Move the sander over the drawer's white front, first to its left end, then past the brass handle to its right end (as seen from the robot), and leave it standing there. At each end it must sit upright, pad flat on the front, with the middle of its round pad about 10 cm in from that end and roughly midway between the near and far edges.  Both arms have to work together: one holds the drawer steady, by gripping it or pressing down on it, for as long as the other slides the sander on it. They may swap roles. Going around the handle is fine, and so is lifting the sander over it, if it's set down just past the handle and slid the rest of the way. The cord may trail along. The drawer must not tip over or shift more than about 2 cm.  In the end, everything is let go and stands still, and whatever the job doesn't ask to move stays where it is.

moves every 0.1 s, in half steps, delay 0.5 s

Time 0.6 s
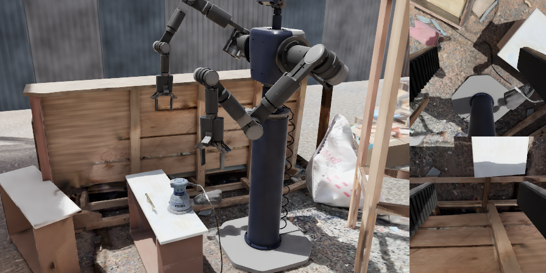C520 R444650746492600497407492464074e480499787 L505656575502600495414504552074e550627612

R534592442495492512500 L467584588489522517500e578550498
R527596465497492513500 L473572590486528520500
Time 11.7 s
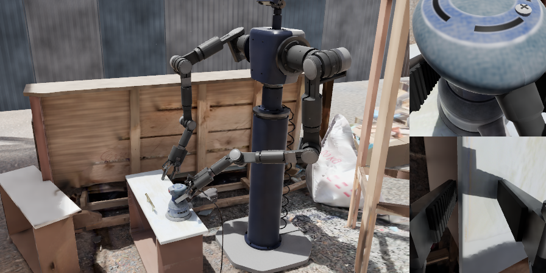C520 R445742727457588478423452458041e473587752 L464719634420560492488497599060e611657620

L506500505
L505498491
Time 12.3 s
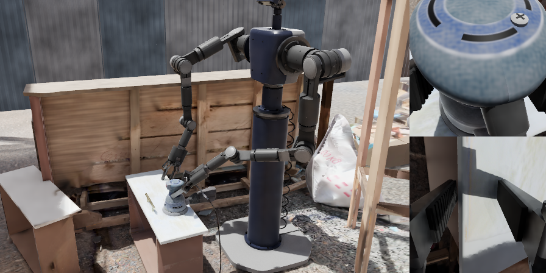C520 R445742727457588478423452458041e473587752 L460718644419559495492497600059e606656622

L501496498
L500494500502500501500
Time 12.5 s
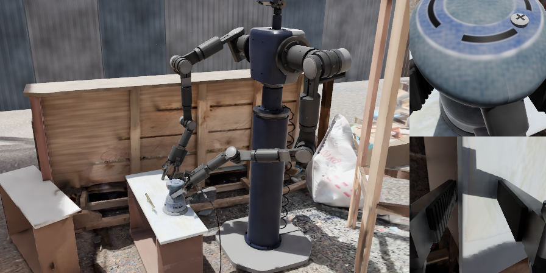C520 R445742727457588478423452458041e473587752 L460718644419559495492497600059e607656622

L496494507503504500500e491500471
L494494510e483500464
L485492524502502501500
L483496538
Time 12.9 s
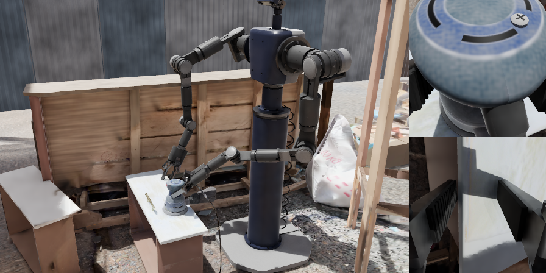C520 R445742727457588478423452458041e473587752 L461718644419559495492496600059e607656622

L478496547503502500500
L475494554e459494505
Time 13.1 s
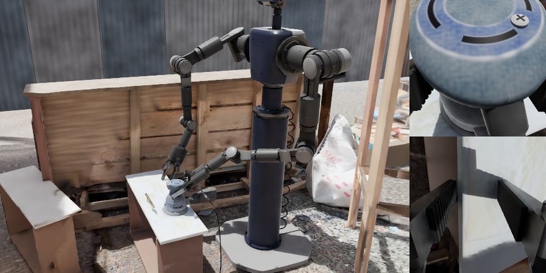C520 R445742727457588478423452458041e473587752 L461718644419559496492496600059e607656620

L473494556502502501500e455492501
L472494555
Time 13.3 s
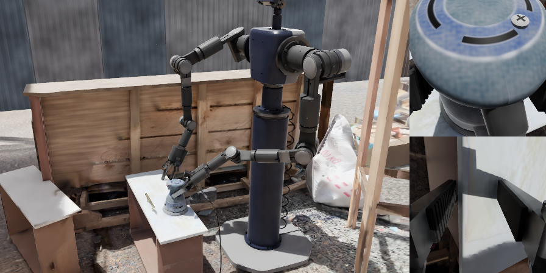C520 R445742727457588478423452458041e473587752 L461718644420560496493497600059e605656618

L473494553502502501500
L473492556e459488515
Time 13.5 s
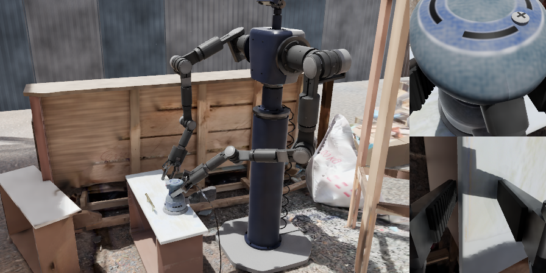C520 R445742727457588478423452458041e473587752 L459719647420560497494498600059e603656619

L476494556503502500500e457488510
L473494553
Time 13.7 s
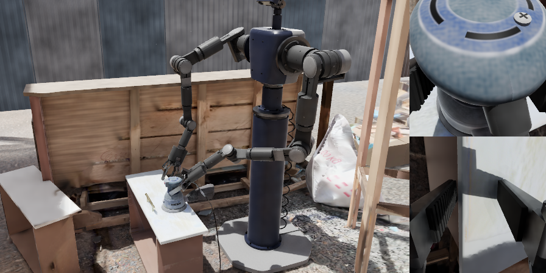C520 R445742727457588478423452458041e473587752 L457719653420560498494497600060e599655620

L500500500500500500500
L500500500500500500500
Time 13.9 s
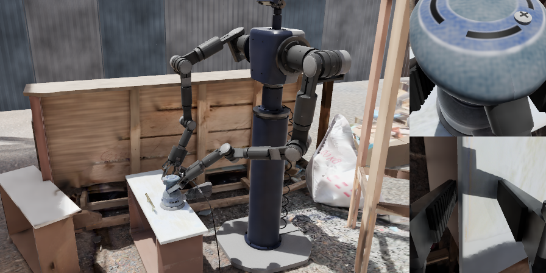C520 R445742727457588478423452458041e473587752 L454719658420560498496497600060e595654622

L498500512
hold
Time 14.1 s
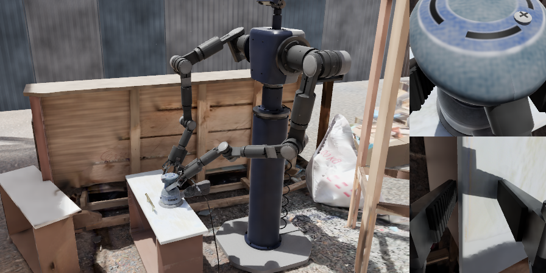C520 R445742727457588478423452458041e473587752 L452718663420560499496497600059e591653624

hold
hold
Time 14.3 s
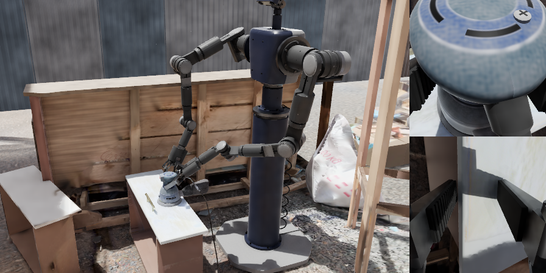C520 R445742727457588478423452458041e473587752 L451718667420560500497496600059e589652625

hold
L500496500
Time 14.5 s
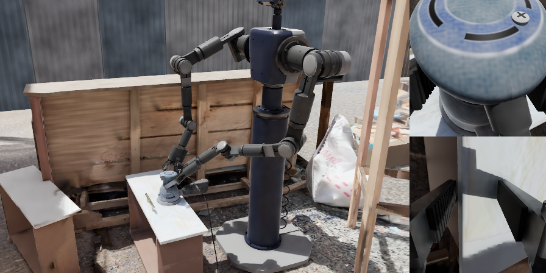C520 R445742727457588478423452458041e473587752 L451718667420559500498497600059e589652625

L500496500502502501500
L499496507
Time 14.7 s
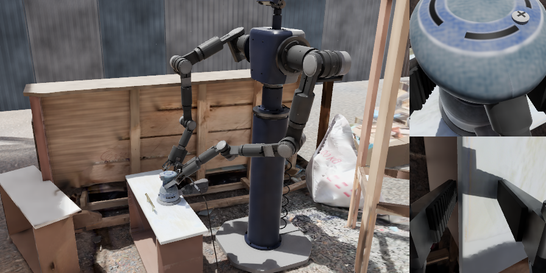C520 R445742727457588478423452458041e473587752 L451718667420559500498497600059e589652625

L498496512502502501500
L495498522e484496497
L494500526e478492505
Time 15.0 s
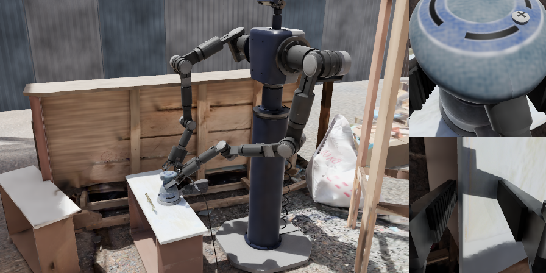C520 R445742727457588478423452458041e473587752 L451718667420560500498496600059e589652625

L491498532
L492498538503496500500
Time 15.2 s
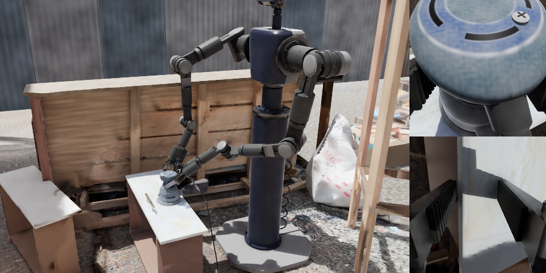C520 R445742727457588478423452458041e473587752 L451718667419559501498496600059e589653625

L494500532498496499500
L494500526
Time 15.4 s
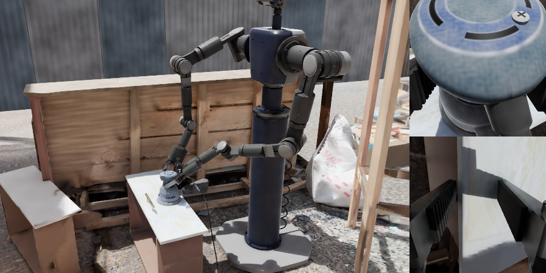C520 R445742727457588478423452458041e473587752 L451718668419559501499497600059e589652625

L496502517497500497500
L497504510
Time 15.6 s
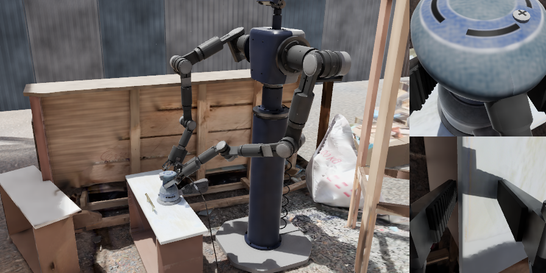C520 R445742727457588478423452458041e473587752 L450718670419559501499498600059e587652625

L497502510496500499500e484494500
L499502507e487496497
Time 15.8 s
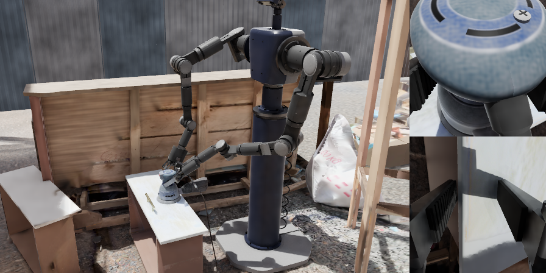C520 R445742727457588478423452458041e473587752 L449719673419559499498498600059e585651628

L500500500500500500500
L500500500
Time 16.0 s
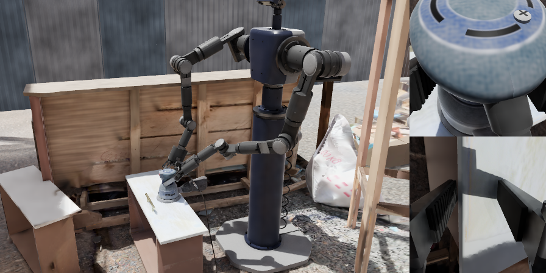C520 R445742727457588478423452458041e473587752 L449719675420560498497498600059e584650631

L501502508
L500502506
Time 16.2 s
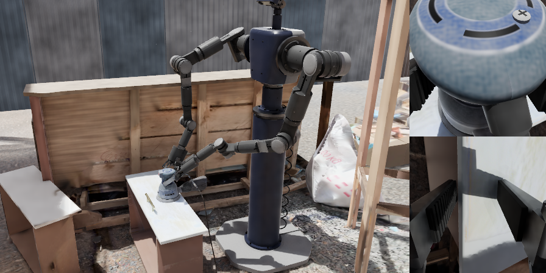C520 R445742727457588478423452458041e473587752 L448719675420560498497499600059e582649631

hold
hold
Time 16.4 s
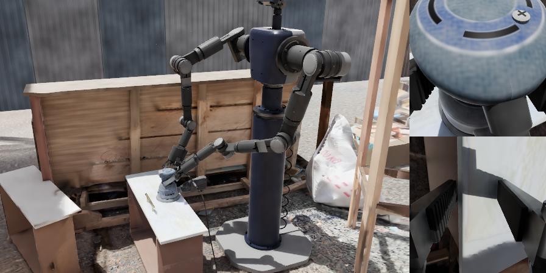C520 R445742727457588478423452458041e473587752 L448719676420560497496499600059e582649631

R500500500500500500535 L500500500500500500516
R500500500500500500535 L500500500500500500516
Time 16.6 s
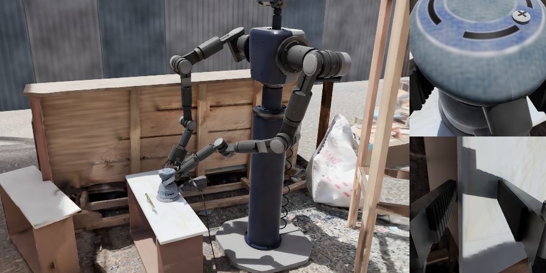C520 R445742727457588478423452458041e473587752 L448719676420560498496499600059e581649630

R500500500500500500526 L500500500498500499513
R500500500500500500508
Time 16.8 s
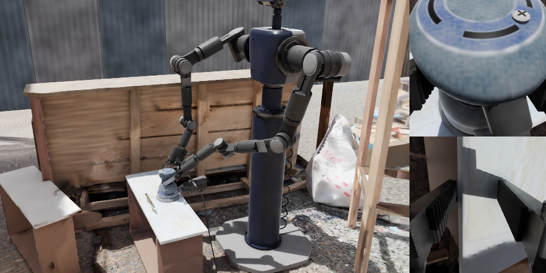C520 R445742727457588478423452458041e473587752 L448719676420560497496499600059e581649631

hold
hold
